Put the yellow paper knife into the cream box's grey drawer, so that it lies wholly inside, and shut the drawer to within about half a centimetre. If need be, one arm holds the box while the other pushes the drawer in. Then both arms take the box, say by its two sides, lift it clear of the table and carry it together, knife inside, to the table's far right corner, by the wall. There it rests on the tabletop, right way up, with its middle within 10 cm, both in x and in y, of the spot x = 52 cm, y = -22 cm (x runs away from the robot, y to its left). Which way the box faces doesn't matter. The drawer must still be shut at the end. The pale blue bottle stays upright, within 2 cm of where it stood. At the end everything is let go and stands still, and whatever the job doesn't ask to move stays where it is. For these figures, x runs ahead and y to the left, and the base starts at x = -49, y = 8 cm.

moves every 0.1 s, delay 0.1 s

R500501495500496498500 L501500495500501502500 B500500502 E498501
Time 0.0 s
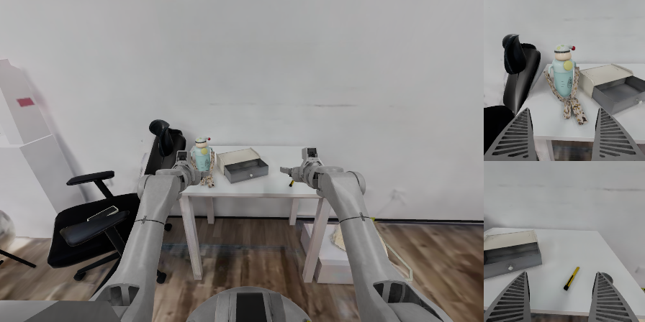C527 R560607444499542591600499502118e554590286 L446611443497543590600502503119e439590286 E500527

R500502491499493496500 L501501491500502504500
R500506480497485491493 L502503481499503509488
R500508473496478487493 L503504473499504512489
R507509468496475485489 L503504469499506514486
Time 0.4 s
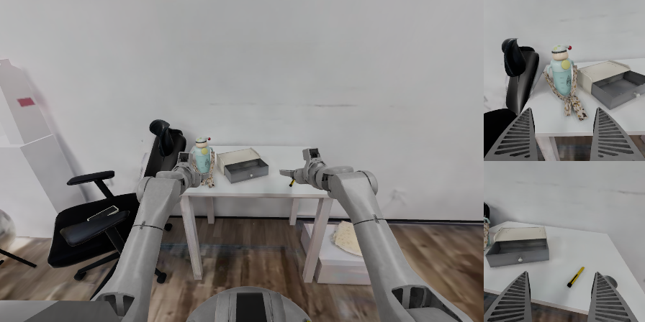C527 R558607439487544589598492518113e564591285 L448610438496542591599510500110e437591282 E500527

R507510466496474484493 L502505467499506515491
R507509466497474483490 L501505466499505515486
R507508466497474483493 L503506466498506515491
R507508467497474484490 L503506466498506515486
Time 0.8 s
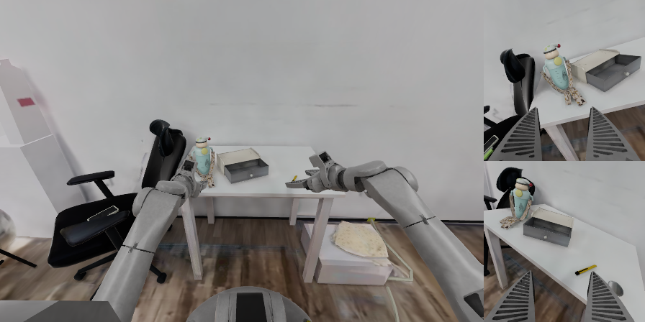C527 R559610426466553578581474553099e590588281 L450611426495542591595530491090e430592274 E500527

R507508467497474484493 L502505466499506515491
R506505469497474484490 L502505466499506514486
R506504470497474484493 L502505467499506515491
R508502471498474484490 L503505467499506515486
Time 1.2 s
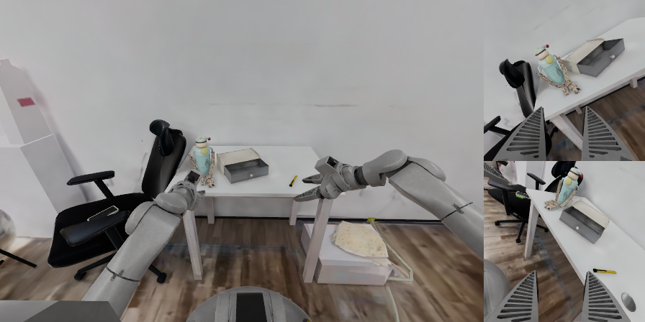C527 R558614411452566558548464580085e607578280 L452612413494542591586549483070e421591267 E500527

R507501472498474484493 L502504467499505515491
R506501472498473484490 L502504466499505515486
R506499473498473485494e514470518 L502503467499506515491
R505498473498474485490e512470519 L502503467499506515486
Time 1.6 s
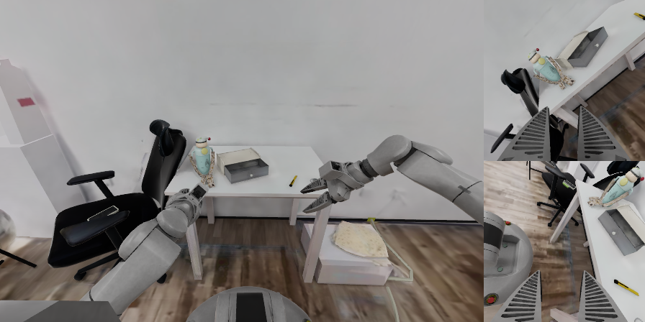C527 R559618397449579534505463593072e614568286 L454613400493542591572565476051e413588262 E500527

R508494476499474485493 L502503467499506515491e485490494
R506495476499474485490 L501502468499505515486e487491495
R504498474499474486493 L503504467498505515491
R507491479500474486490 L502503468499506515486
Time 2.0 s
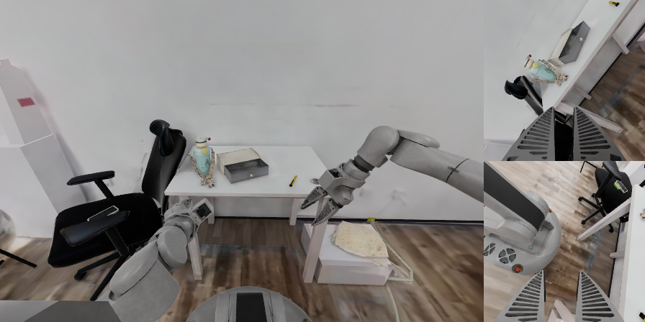C527 R559623383458590510462472588058e617557293 L456614387492542591555578469031e407584260 E500527

R507487482501474486493 L500499470500506515491
R505484485501474486490 L502501469499506515487e502505483
R502485484501473486493 L506507465498506514492e504507481
R499484488501475488492 L507509467497506513492
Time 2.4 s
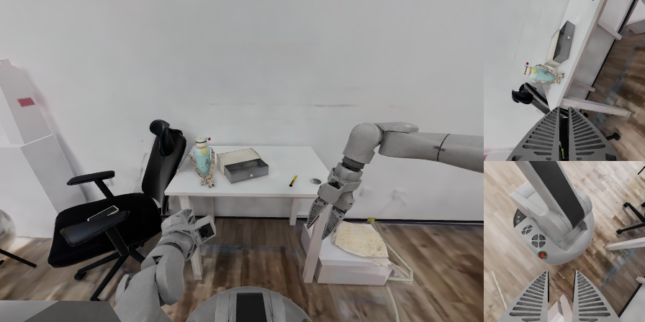C527 R562626369477597493428488568044e619540300 L457612375490539591535587466012e404582258 E500527

R498488488501478490495 L505509472497505512500
R498491493501485493500 L499504483499502508494e501502486
R498494496501490495500 L499504489500501505500e503504481
R500497499501495497500 L502505492
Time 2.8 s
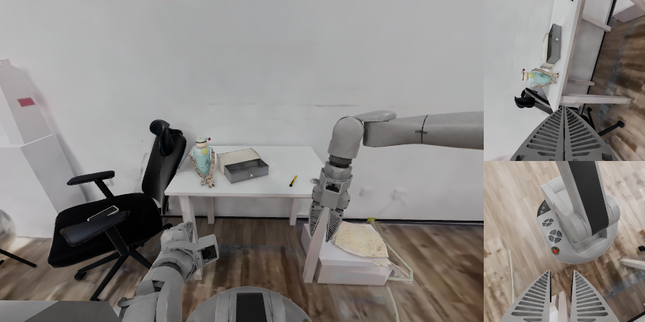C527 R562623363492599488412499547038e617529306 L458614366490539591520591463000e404583253 E500527

R500498501e499492502 L501505496
Re500494501
R498497502
R498498501
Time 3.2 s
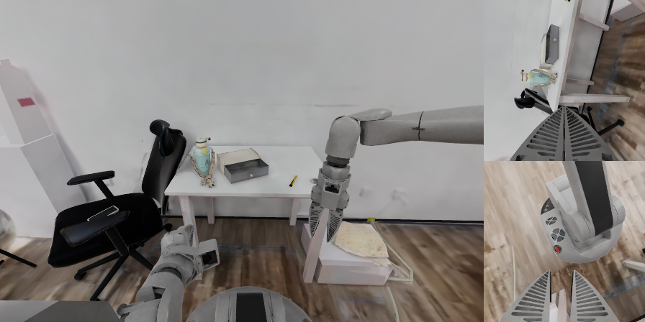C527 R563623363495599488410500544038e616527308 L459615365490540591519591463000e405584251 E500527

hold
B505500500
B510499500
B515499499
B519499499
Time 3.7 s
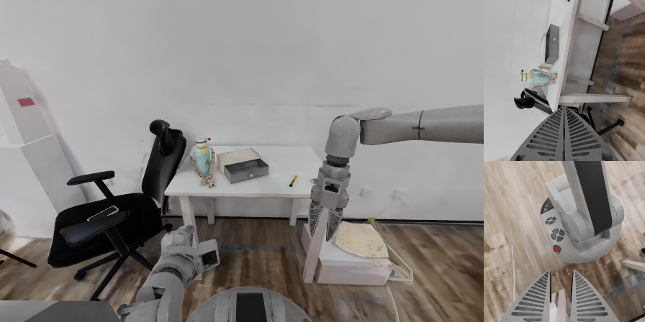C527 R562623363494599489410500544038e616527308 L459615365490540591518591463000e405584251 E500527

B521499499
B522498499
B522498499
B522498500
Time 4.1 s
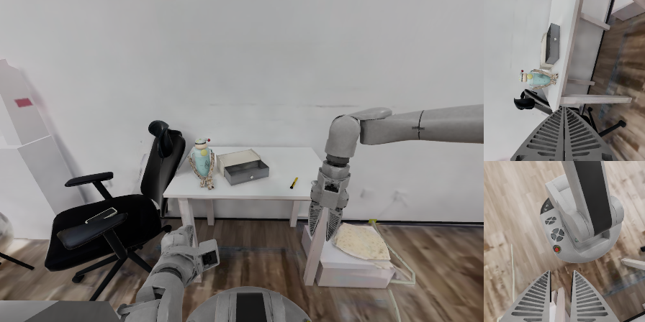C527 R566627362494599489410500543038e620531307 L462619363489540591519591463000e410588248 E500527

B522498500
B522497499
B522497499
B522497499
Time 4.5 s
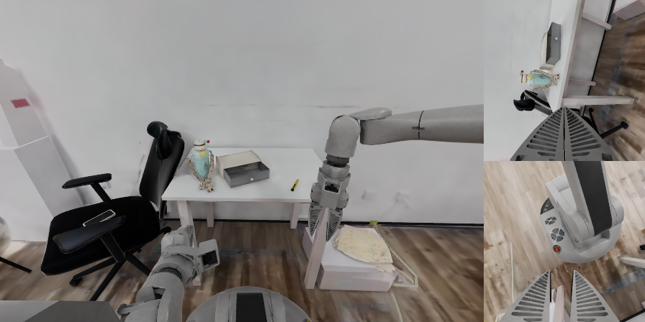C528 R561627361494599489410500545038e615531305 L458619363490540591518591462000e403588249 E500527

B522497499
B522497499
B522497499
B522497499
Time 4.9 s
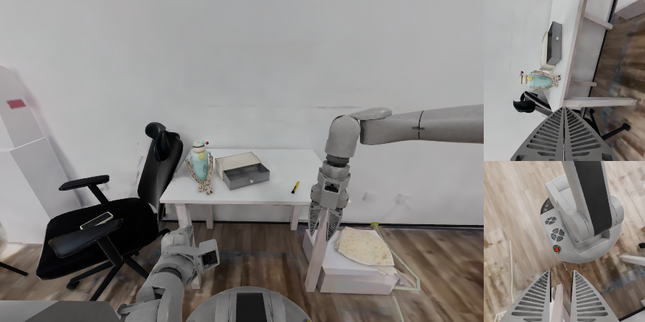C527 R562626362494599489410500544038e616530307 L459619364490540591519591463000e405587250 E500527

B522496499
B522496499
B522496499
B522497499
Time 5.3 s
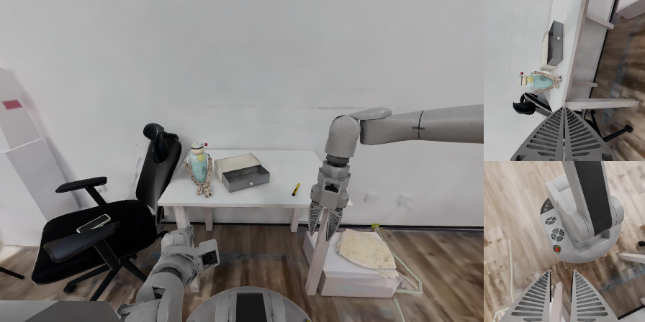C528 R561627363494599489410500544038e616531308 L458619364489540591519591463000e404588250 E500527

B522497499
B522497499
B522497499
B522497499
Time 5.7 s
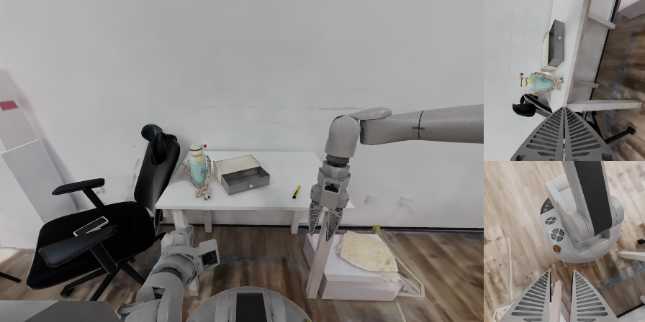C527 R560626358494599489411500545038e613530302 L456618360490540591518591462000e402587246 E500527

B522497499
B522497499
B522497499
B522497499
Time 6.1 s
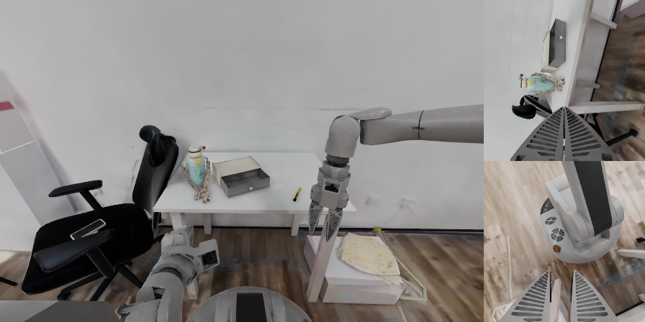C527 R561623364494599489410500544038e616527309 L458615365489540591519591463000e405584251 E500527

B522496499
B522496499
B522496499
B522497499
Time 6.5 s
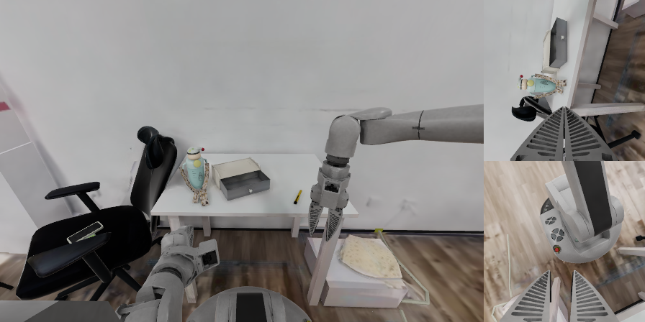C527 R563627360494599489410500544038e618531305 L460619362489540591519591463000e406588248 E500527

B522497499
B522497499
B522497499
B522497499
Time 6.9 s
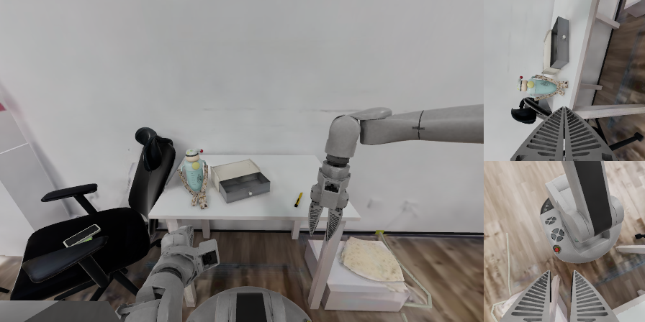C527 R562625363494599489410500543038e617529309 L458618364488540591519591463000e406586249 E500527

B522497499
B522497499
B522497499
B522496499
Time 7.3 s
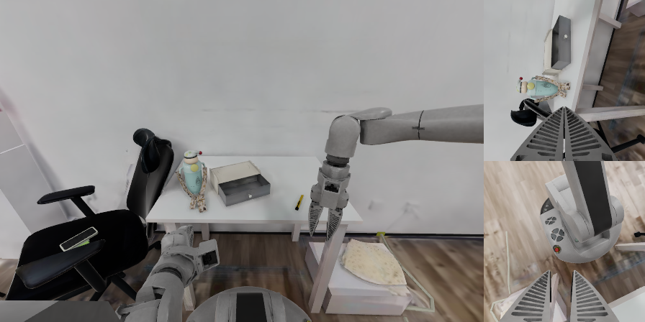C527 R563627363494599489410500545038e617531308 L459619365490540591518591462000e405588251 E500527

B522496499
B522496499
B523497499
B523497499
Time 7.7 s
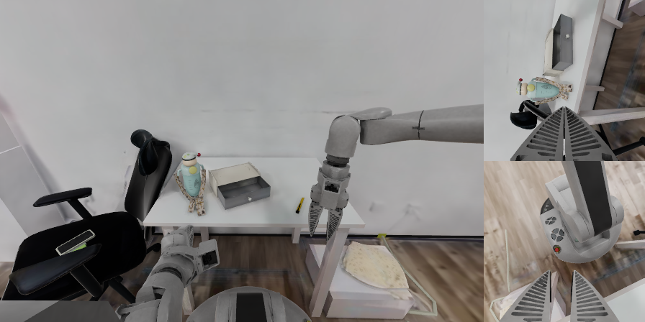C527 R564623363494599489411500545038e617527308 L460615366490540591518591462000e405584252 E500527

B522497499
B522497498
B522497498
B522497499
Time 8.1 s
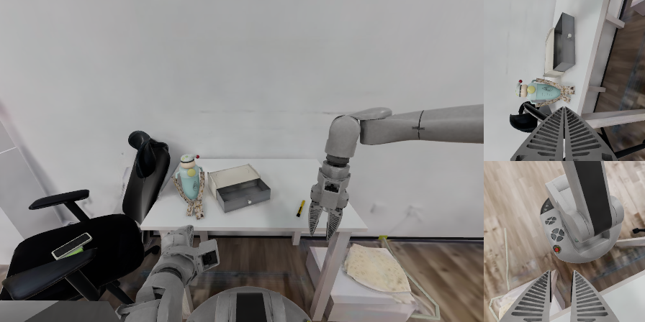C527 R558628360494599489411500545038e612532304 L455620362490540591518591462000e400589249 E500527

B522497499
B522497499
B522497499
B522497499
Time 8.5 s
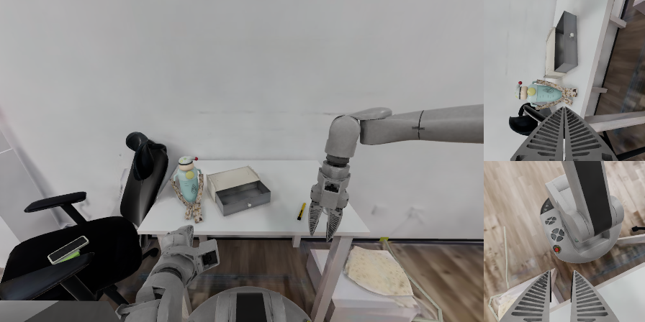C527 R561624361494599489411500546038e614528305 L457617365491540591518591462000e402585251 E500527

B522496499
B522496499
B522496499
B522497499
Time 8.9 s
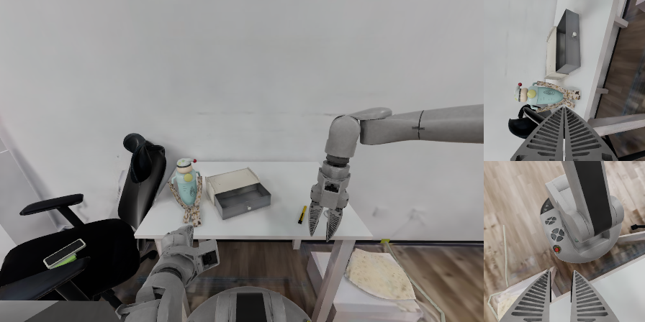C527 R561626363494599489411500545038e615530307 L458618366490540591518591462000e403587252 E500527

B522497499
B522497499
B522497499
B522497499
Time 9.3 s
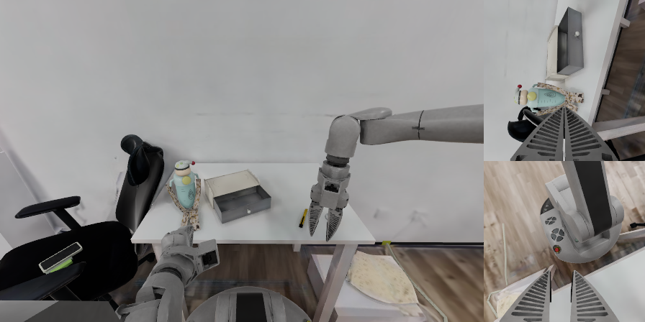C527 R563626367494599489411500545038e616530312 L459618370490540591518591462000e405587256 E500527

B522497499
B522497499
B522497499
B523497499
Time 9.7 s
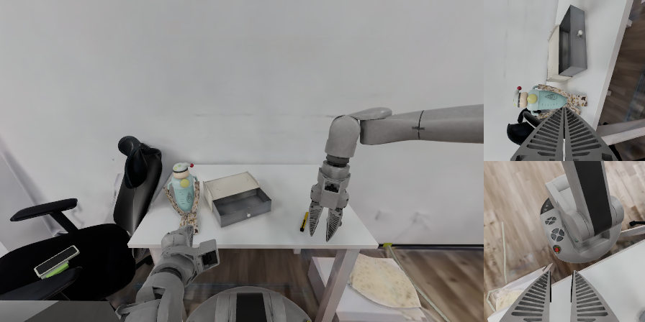C527 R563625364494599489410500544038e617529308 L459617365489540591519591463000e406586251 E500527

B523497499
B523496499
B522496499
B522496499
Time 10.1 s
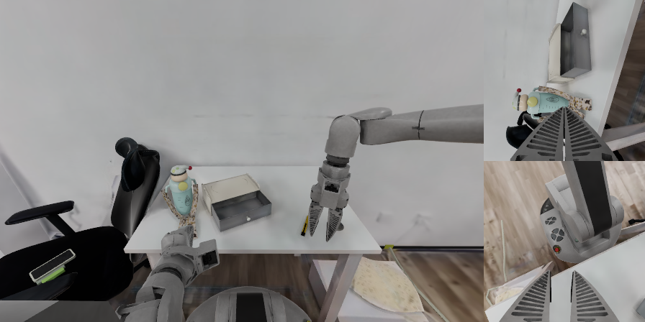C528 R560630366494599489410500544038e614534311 L457622368489540591519591463000e403590254 E500527

B522497499
B522497499
B522497499
B522497499
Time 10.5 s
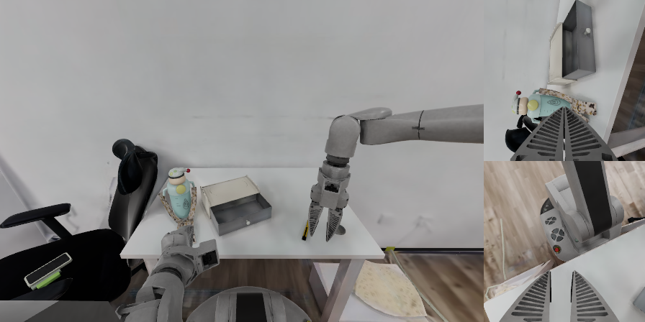C527 R564626360494599489410500544038e618530305 L460618361489540591519591463000e407587247 E500527

B522497499
B522497499
B522497499
B522497499
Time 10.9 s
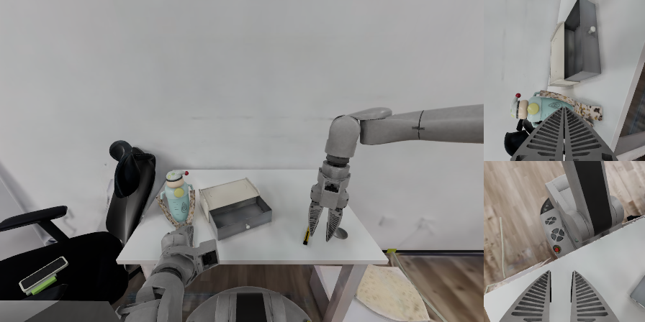C527 R563628361494599489411500545038e617532305 L460620363490540591518591462000e405589249 E500527

B522497499
B522497499
B522496499
B522496499
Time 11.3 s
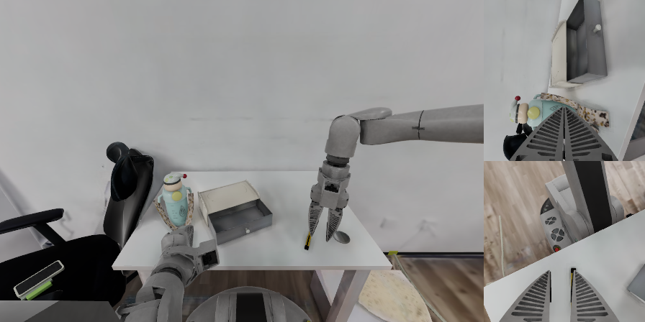C527 R563624362494599489410500544038e617528306 L459617364490540591518591462000e405585250 E500527

B522496499
B522497499
B522497499
B522497499
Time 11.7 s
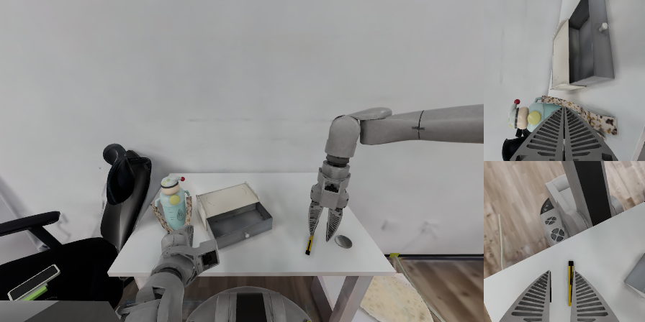C527 R559626362494599489410500545038e613530306 L456618364490540591518591462000e402587250 E500527

B522497499
B522497499
B522497499
B522497499
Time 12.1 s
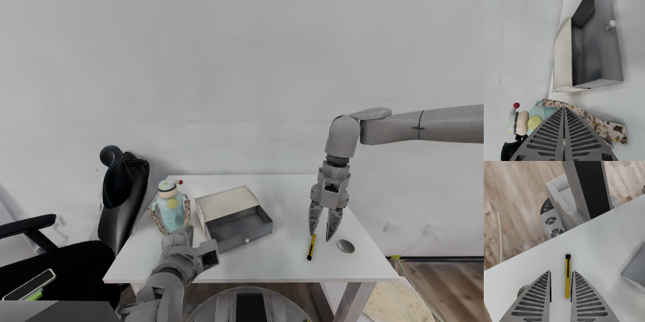C527 R560625362494599489411500545038e614529306 L457618364490540591518591462000e403586250 E500527

B522497499
B523497499
B523497498
B523496499
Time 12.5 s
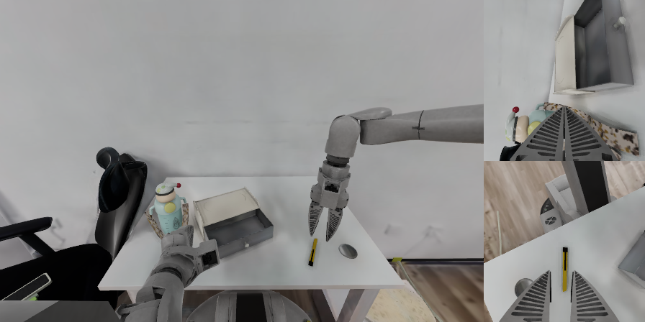C527 R560624359494599489410500544038e615528304 L457616361490540591518591463000e403585246 E500527

B522496499
B517497499
B512497499
B507498500
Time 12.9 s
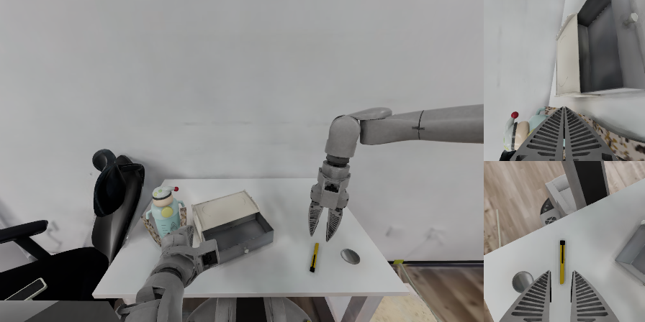C527 R560624362494599489411500545038e614528306 L457616364490540591518591462000e402585250 E500527

hold
hold
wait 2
R500507497
R499515495
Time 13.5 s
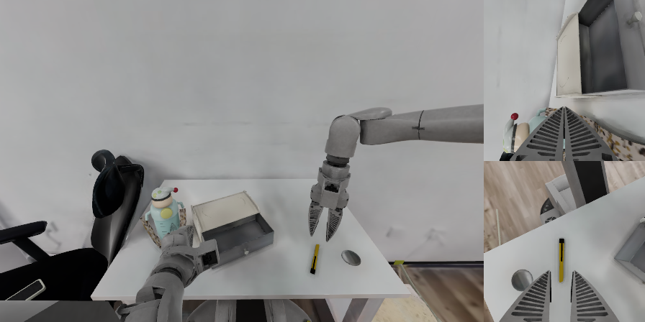C527 R560624363494599489410500544038e614528307 L457616365490540591518591462000e403585251 E500527

R498529491
R497539487e499502500
R498534488e498498502
R498518499
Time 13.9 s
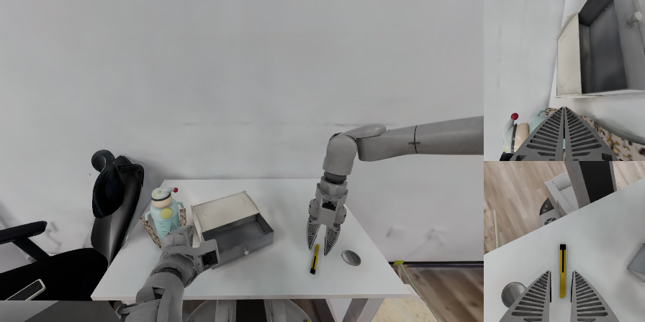C527 R559636358494599488411500545038e615530307 L457616365490540591518591462000e403585251 E500527

R499510502
R501509499
R501506499e498495503
R501504499e498494503
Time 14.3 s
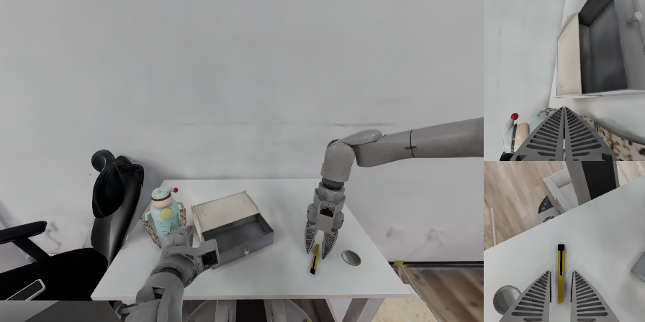C527 R559640358494599488410500544038e614530307 L457616365490540591518591462000e403585251 E500527

R499498504
R499498502
hold
hold
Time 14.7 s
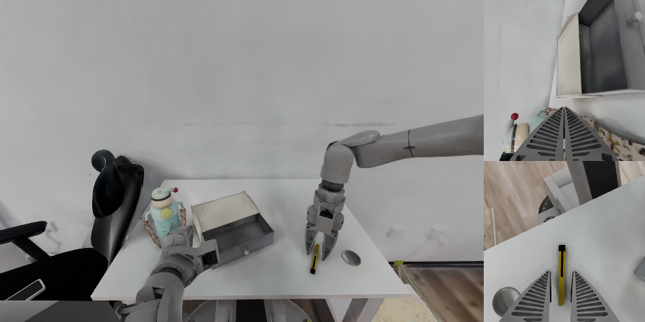C527 R559641358494599489410500544038e613528308 L457616365490540591518591462000e403585251 E500527

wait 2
R501503500500499501492
R501506500500499501492
R502507499500500500494
R501506498e497494504
R501504499499500499471e497494504
